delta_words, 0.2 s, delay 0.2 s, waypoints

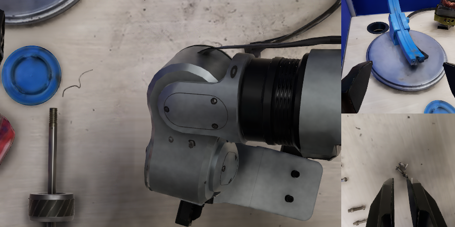R 29 657 -21, 23 97 -7, -28 -1 -96, 12. L -221 602 124, 26 31 91, 96 -2 -26, 82. Camera 694, -4 100 5, 100 4 0

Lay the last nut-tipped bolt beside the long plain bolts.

R left 3 down 2 near 8 ccw 40 tipleft 2 open 1 L right 0 tipaway 0
